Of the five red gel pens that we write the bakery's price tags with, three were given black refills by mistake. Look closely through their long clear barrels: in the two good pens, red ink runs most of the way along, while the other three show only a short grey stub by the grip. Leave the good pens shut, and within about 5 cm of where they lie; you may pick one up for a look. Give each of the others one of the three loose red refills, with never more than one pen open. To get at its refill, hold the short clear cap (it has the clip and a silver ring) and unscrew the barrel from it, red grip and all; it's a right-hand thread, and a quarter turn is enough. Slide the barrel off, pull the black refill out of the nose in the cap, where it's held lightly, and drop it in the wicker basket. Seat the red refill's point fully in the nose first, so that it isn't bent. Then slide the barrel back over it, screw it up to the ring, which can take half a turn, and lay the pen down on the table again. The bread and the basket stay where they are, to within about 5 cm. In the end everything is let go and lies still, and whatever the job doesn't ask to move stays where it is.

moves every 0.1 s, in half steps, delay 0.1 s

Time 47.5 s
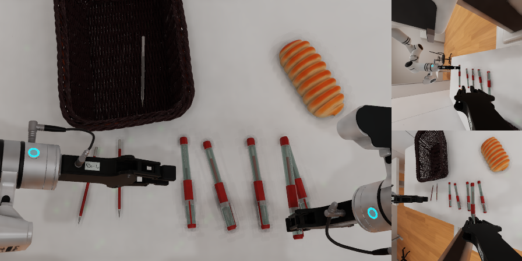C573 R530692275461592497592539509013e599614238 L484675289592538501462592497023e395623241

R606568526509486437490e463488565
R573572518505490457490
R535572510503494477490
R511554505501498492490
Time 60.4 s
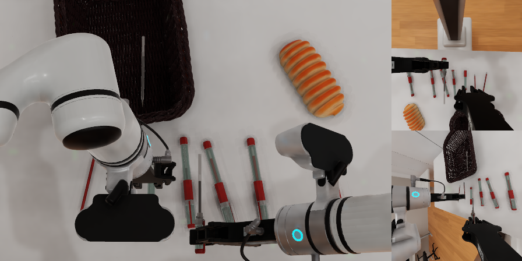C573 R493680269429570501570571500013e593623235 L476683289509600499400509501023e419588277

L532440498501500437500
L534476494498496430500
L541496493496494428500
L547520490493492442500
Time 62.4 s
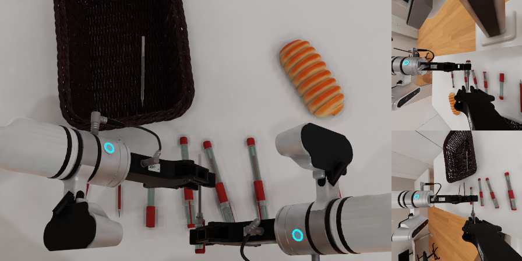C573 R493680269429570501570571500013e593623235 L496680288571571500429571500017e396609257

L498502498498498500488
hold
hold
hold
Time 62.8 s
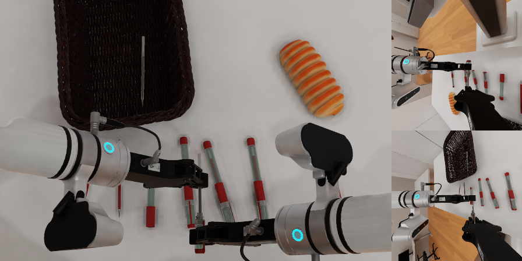C573 R493680269429570501570571500013e593623235 L495680288571571500429571499003e396609257

L498500520
L499500542
L501500562
L500500566
L491498578503498508498
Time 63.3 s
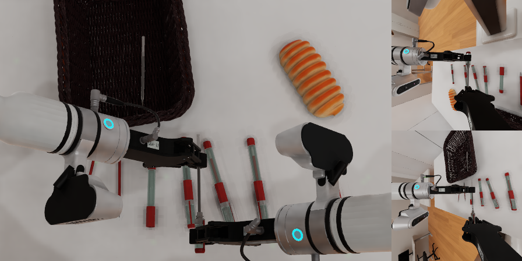C573 R493680269429570501570571500013e593623235 L495680297571571500429571499003e400609260

L484496588506496513498
L462490603516494530498
L440486608522494546498
L425488616529494555498
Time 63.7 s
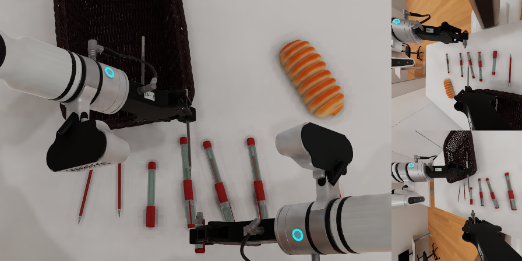C573 R493680269429570501570571500013e593623235 L489680315559581506419559500003e408603269

L423498618529494557498
L428510609528496553498
L436516602526494549498
L454520574518496536498
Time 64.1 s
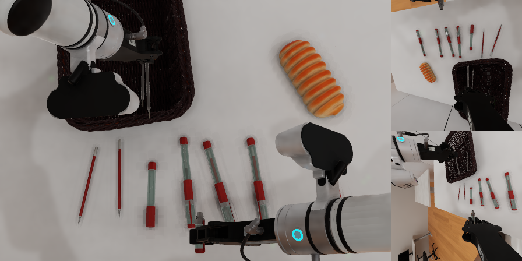C573 R493680269429570501570571500013e593623235 L473681337524594526403524502003e419591277

L472514552513498525498
L487510524506498513498
L499502508
hold
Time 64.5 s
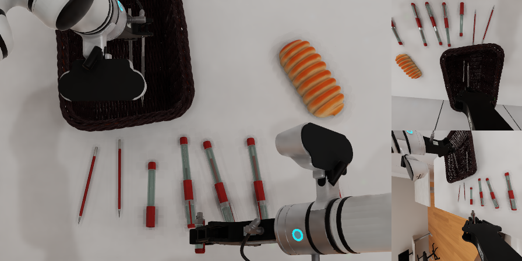C573 R493680269429570501570571500013e593623235 L468684346509594533400509502003e428591279

hold
hold
L498498502500500500514
L500498500500500500514
L495494472496500502511
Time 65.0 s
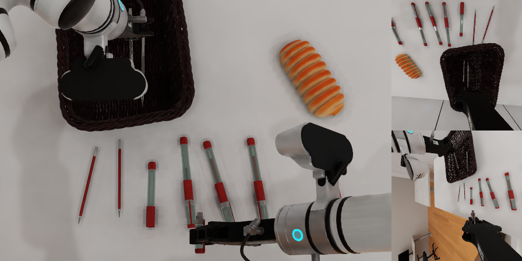C573 R493680269429570501570571500013e593623235 L468684346509594533400509502009e428590279

L491492445490498503500
L479488408480498504500
L474486382475498507500
L473488370473498507500
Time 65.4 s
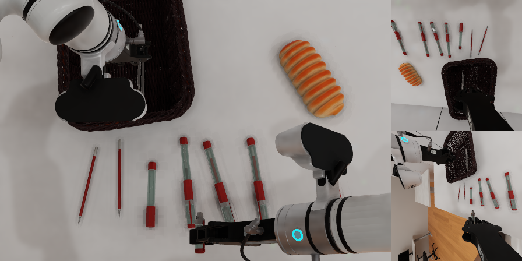C573 R493680269429570501570571500013e593623235 L466682332506597523400506499016e423587278

L473492370475498507500
L474522384477498507500
L478550398478498505500
L484584429484498504500
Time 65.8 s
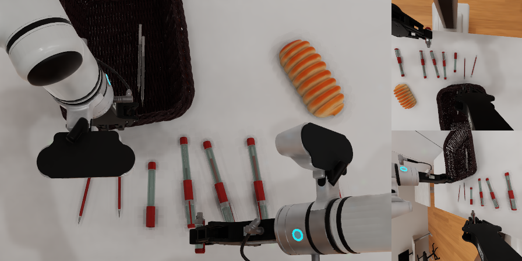C573 R493680269429570501570571500013e593623235 L462684307501600506400502497016e417585277

L493606459490500501500
L500592482
L501570492
L502534500
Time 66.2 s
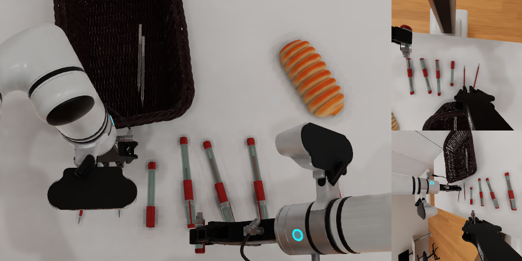C573 R493680269429570501570571500013e593623235 L460701300500600500400500497016e418595276

L500512496
hold
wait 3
L500518500
L500534500
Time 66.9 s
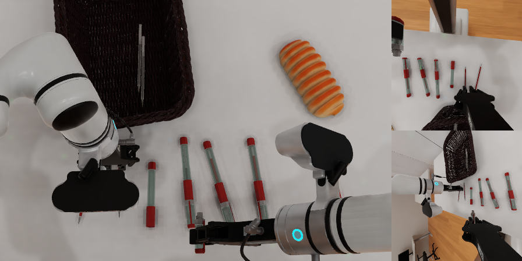C573 R493680269429570501570571500014e593623235 L460705300500600500400500496016e419598275

L500540498
L502538498
L500526498500498500493
L500516496500498500493
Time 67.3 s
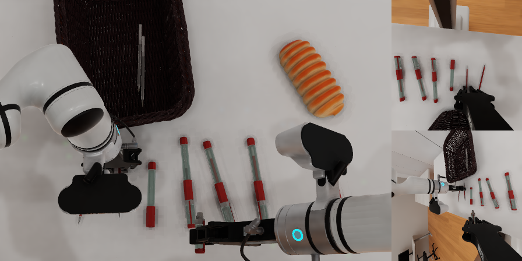C573 R493680269429570501570571500014e593623235 L460711300500600500400500496015e421602275

L500510498
L500506498
L502504500500500500492
L502506500500500500493
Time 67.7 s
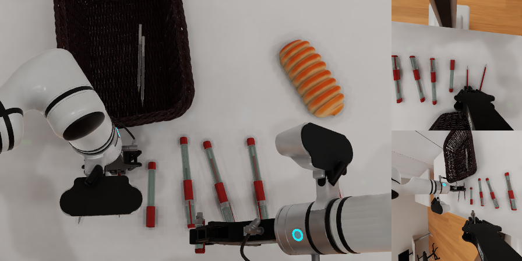C573 R493680269429570501570571500014e593623235 L460713300500600500400500495005e421603274

L500504498
hold
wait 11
L501476490
L500448480
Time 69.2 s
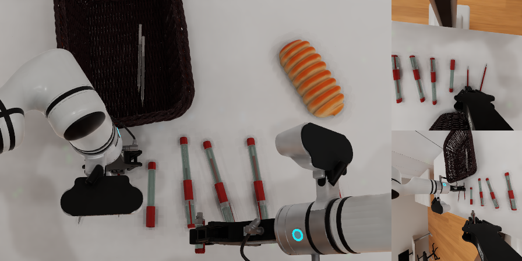C573 R493680269429570501570571500014e593623235 L460712299500600500400500495003e421602274

L503406475500502496498
L511380473501502492498
L537382488503502475498
L559396501501502460498
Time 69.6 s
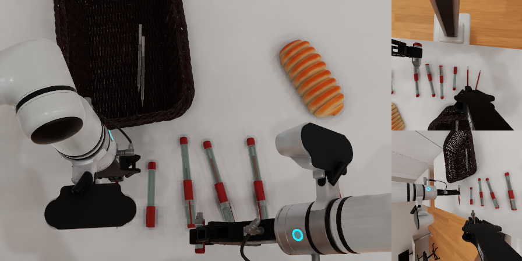C573 R493680269429570501570571500014e593623235 L464694293507600500400507496003e413593274

L581432523501500441498
L597462537500500432498
L591484536498496434498
L590490526497496438498
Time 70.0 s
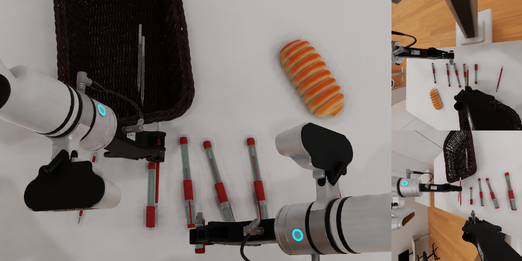C573 R493680269429570501570571500014e593623235 L482680298547588500412547501003e402595268

L565498502495496454498
L545500487495496470498
L523500487498498486498
L507500495
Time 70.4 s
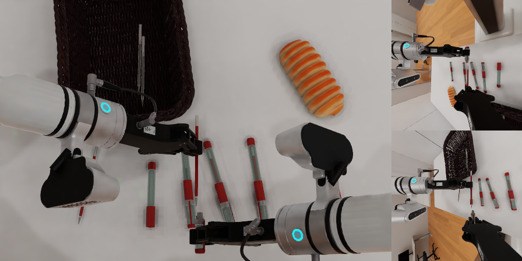C573 R493680269429570501570571500014e593623235 L494679299570572500428570499003e400608262

hold
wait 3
L500502498
L499504494
L501502490
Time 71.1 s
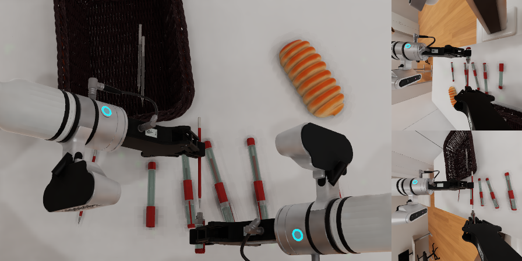C573 R493680269429570501570571500014e593623235 L494679299571571500429571499003e400609261

L501502488
L499500488
L496502486
L497502490
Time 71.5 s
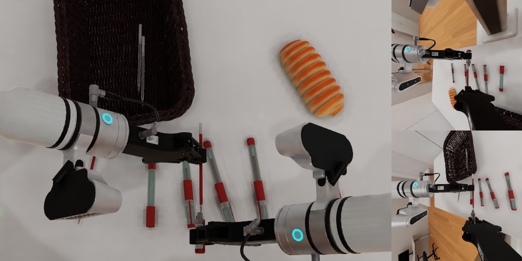C573 R493680269429570501570571500014e593623235 L495680296571570500430571499003e399609260

L498502496
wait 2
L498502498
L498502496
L499502490
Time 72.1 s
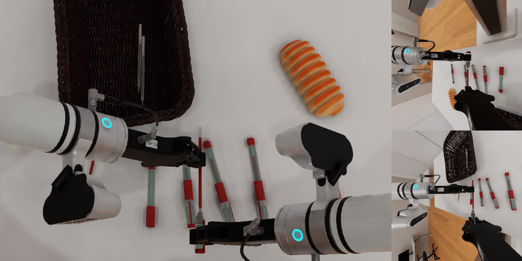C573 R493680269429570501570571500014e593623235 L495680295571571500429571499003e398609259

L498500486
L499500478
L499500474
L498500470
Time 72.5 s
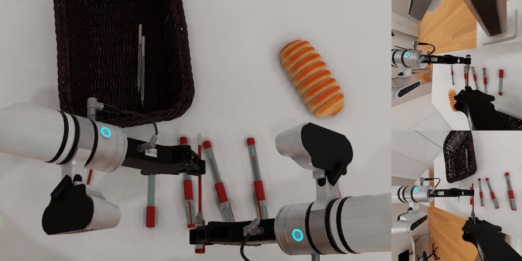C573 R493680269429570501570571500014e593623235 L495680292571571500429571498003e397609258

L498500468
L499500472
L499500478
L498500486
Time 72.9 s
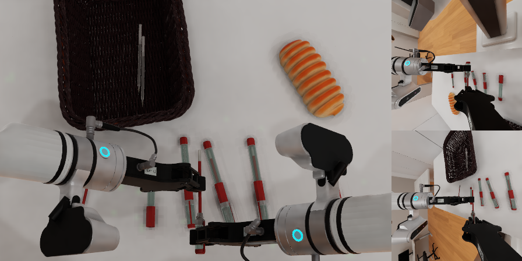C573 R493680269429570500570571500014e593623235 L494680287571571500429571499003e394608256

L499502490
L499502494
L500502496
hold
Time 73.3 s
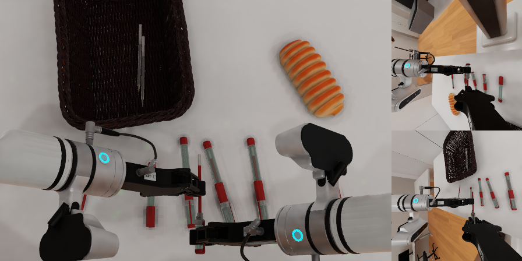C573 R493680269429570500570571500014e593623235 L494680285571570500430571499003e393608255

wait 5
L500500498498500500521
L500500498498500500521
L482484500500500502516
L464466506500500504500
L449474512501500524500
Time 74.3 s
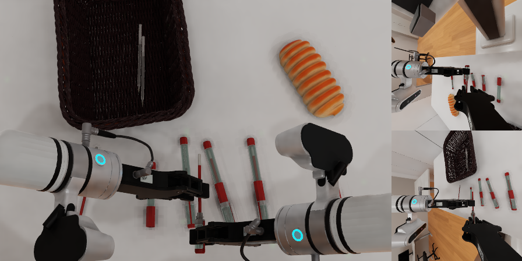C573 R493680269429570501570571500014e593623235 L492678284570571499429570498023e393605256

L443488515501500544500
L450500522507504560500
L455514525508506568500
L465536526506510566500
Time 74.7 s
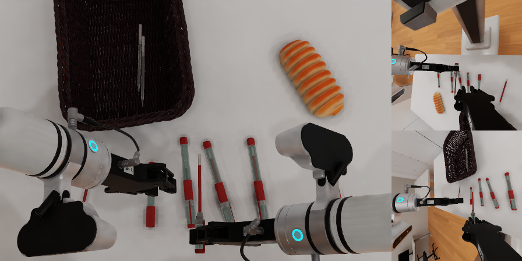C573 R493680269429570501570571500014e593623235 L480678286542591499409542495023e398592266

L475556523503508562500
L485584512501506546500
L497600506502506530500
L498586500500502514500
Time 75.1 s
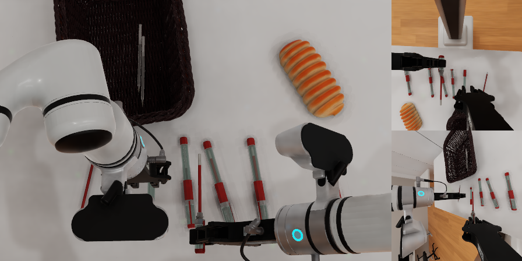C573 R493680269429570501570571500014e593623235 L473692290504600500400504499023e421590278

L508562497
L506532499
L504510498
L506498501
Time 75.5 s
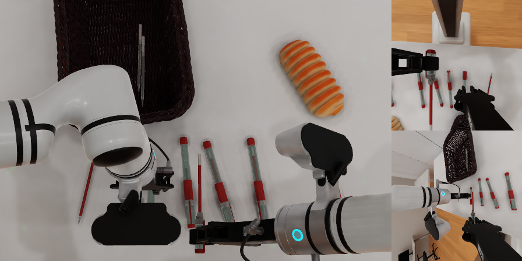C573 R493680269429570501570571500014e593623235 L473703290500600500400500499023e427597277

L504498502
L504498502
L504498500
L504500500
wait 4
L500518500
L500536500500498502500
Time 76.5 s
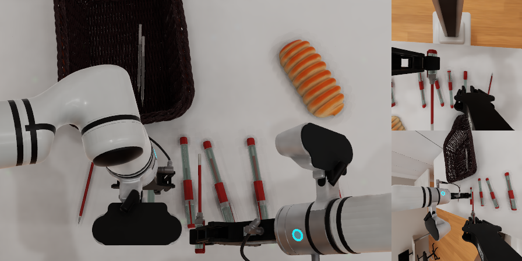C573 R493680269429570501570571500014e593623235 L474704290501600500400501499023e427598277

L498544498
L500542496
L498528496500500500494
L498516496500500500494
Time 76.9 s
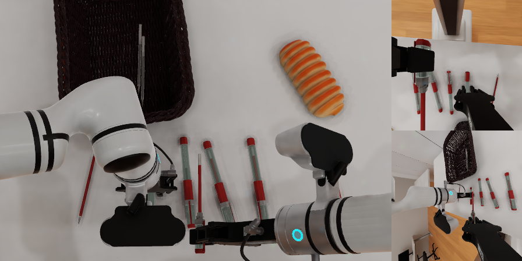C573 R493680269429570501570571500014e593623235 L474711290500600500400500498022e429602276

L500506500500500500479
L498504500500500500482
L498502500500500500489
L498502498500500500489
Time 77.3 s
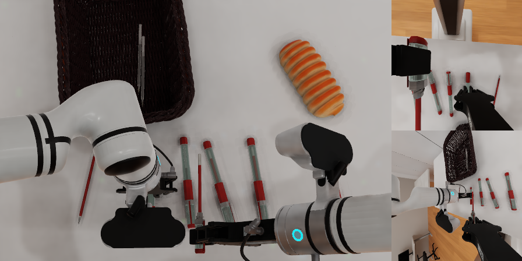C573 R493680269429570501570571500014e593623235 L474712290500600500400500498012e429602276

L498502498500500500489
hold
L498474500
L498446500
L501404510502500496490
L504378516501500494490
L519382542501500476490
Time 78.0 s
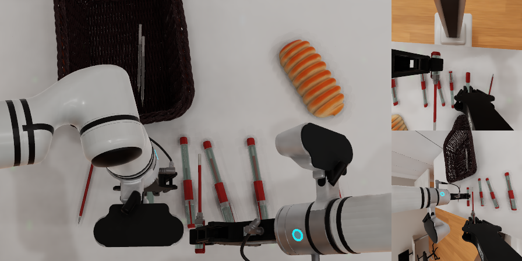C573 R493680269429570501570571500014e593623235 L474702289502600499400502498012e426597277

L533398561501500460490
L542438580501494443490
L553468588500494434490
L546492581498492436490
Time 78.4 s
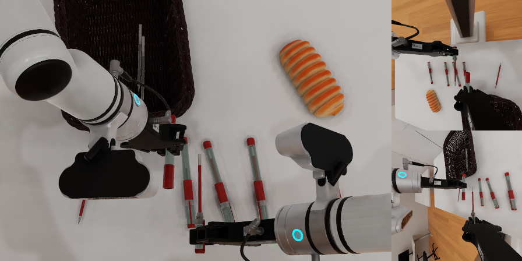C573 R493680269429570501570571500014e593623235 L485681302535594500407535502012e413592275

L548500569497492438490
L538506534495494454490
L527506507492494469490
L515502494496498484490
